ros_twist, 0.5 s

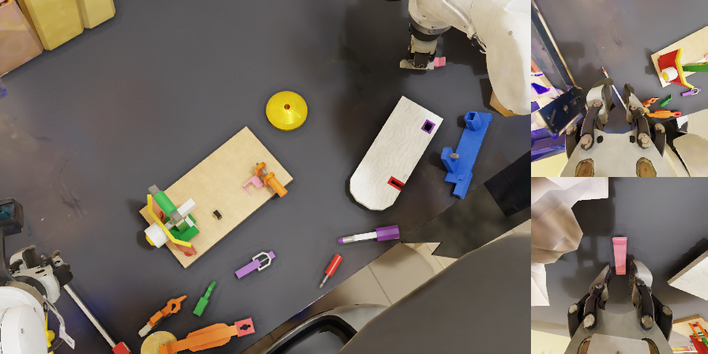R 463 -471 16, -6 -8 -99, -75 66 -1, 31. L 468 246 177, 47 -17 -87, -35 -94 0, 15. Camera 208 46 1001, 22 -15 -96, -56 -83 0

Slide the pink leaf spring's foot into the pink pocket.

right_twist: {linear: {x: 0.000, y: 0.001, z: -0.002}, angular: {x: 0.01, y: 0.00, z: 0.00}}
right_gripper: {position: 0.000}
left_twist: {linear: {x: 0.000, y: 0.000, z: 0.000}, angular: {x: 0.00, y: 0.00, z: 0.00}}
left_gripper: {position: 0.016}
